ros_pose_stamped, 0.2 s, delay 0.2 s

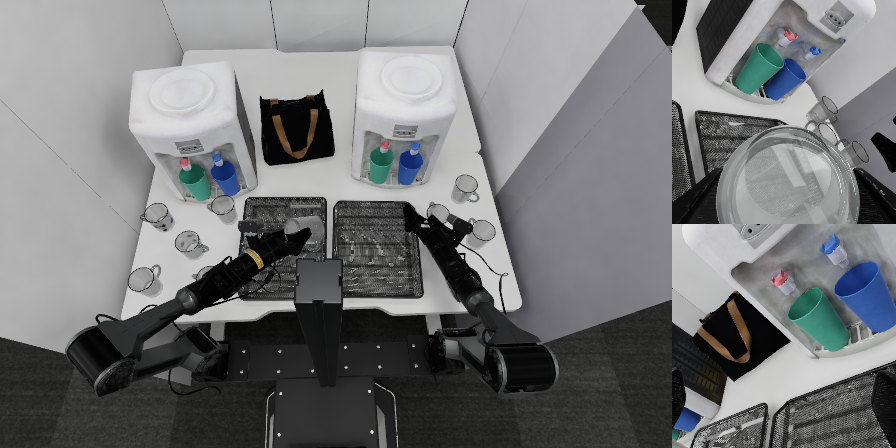R 309 -245 248, 94 28 -21, 7 -73 -68, 99. L 255 73 269, 67 -67 -31, -38 -68 63, 66. Camera -162 -4 1091, 47 -2 -88, -3 -100 1
right_pose: {position: {x: 0.3094, y: -0.2452, z: 0.2485}, orientation: {x: -0.756, y: 0.183, z: -0.543, w: 0.316}}
right_gripper: {position: 0.0991}
left_pose: {position: {x: 0.2547, y: 0.0733, z: 0.2694}, orientation: {x: 0.810, y: -0.026, z: 0.428, w: 0.400}}
left_gripper: {position: 0.0662}

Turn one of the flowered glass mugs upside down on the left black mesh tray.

right_pose: {position: {x: 0.3245, y: -0.3790, z: 0.2089}, orientation: {x: -0.838, y: 0.208, z: -0.503, w: 0.019}}
right_gripper: {position: 0.0996}
left_pose: {position: {x: 0.3003, y: 0.0848, z: 0.2227}, orientation: {x: 0.890, y: -0.143, z: 0.382, w: 0.201}}
left_gripper: {position: 0.0557}
